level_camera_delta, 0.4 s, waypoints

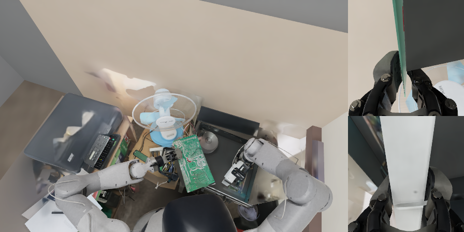R 408 1152 320, 0 100 0, -75 0 66, 42. L 53 1064 351, 89 16 42, -26 95 18, 6. Camera 1293, 1 88 48, 100 -2 0

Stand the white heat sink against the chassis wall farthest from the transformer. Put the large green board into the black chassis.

R548506464501472500458 L502486500501501497494
